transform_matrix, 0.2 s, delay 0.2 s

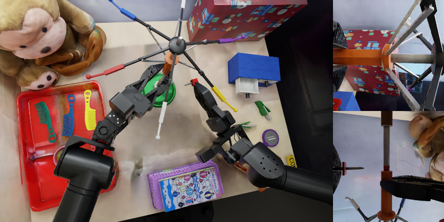R 482 -80 182, 89 44 10, -11 -1 99, 5. L 532 20 219, 65 -76 -5, -76 -65 0, 22. Camera 325 142 731, 16 -19 -97, -15 -97 17
right matrix: -0.442 -0.106 0.891 0.482 0.896 -0.014 0.443 -0.080 -0.035 0.994 0.101 0.182; gripper: 0.005
left matrix: 0.032 -0.757 0.653 0.532 -0.042 -0.654 -0.755 0.020 0.999 -0.003 -0.053 0.219; gripper: 0.022

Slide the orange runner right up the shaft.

right matrix: -0.423 -0.104 0.900 0.529 0.905 -0.009 0.425 -0.047 -0.036 0.995 0.098 0.190; gripper: 0.000
left gripper: 0.010
